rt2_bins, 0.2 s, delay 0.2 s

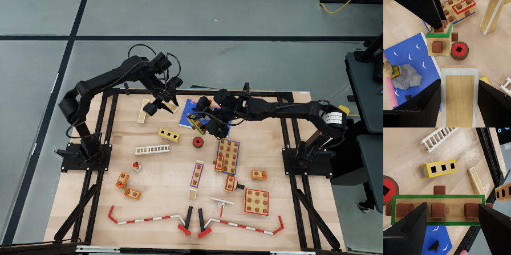R 116 -6 181, 5 75 -65, 43 58 70, 45. L 160 101 214, -32 -55 -77, -77 62 -13, 31. Camera -307 13 1034, 42 1 -91, 2 -100 0

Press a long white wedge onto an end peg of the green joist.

0 127 131 127 129 126 131 255 127 125 126 127 130 128 255
